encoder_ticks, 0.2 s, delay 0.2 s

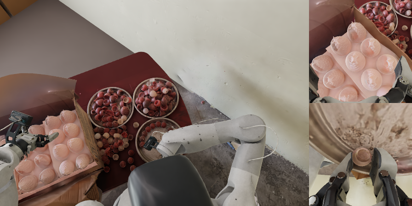R joints 10 -64 -26 -121 17 40 64, 262 -60 29, 0 0 -100, 77 -64 0, 28. L joints 128 -29 -162 -118 -7 -19 -76, 360 439 342, 75 -30 -58, -39 -92 -2, 126. Camera 43 17 1169, 42 -3 -91, -9 -100 -1
2165,1325,1747,674,2236,2508,2777,28,3503,1713,201,703,1965,1836,1188,126

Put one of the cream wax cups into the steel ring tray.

2165,1325,1746,674,2236,2504,2777,38,3503,1713,201,703,1965,1836,1188,126
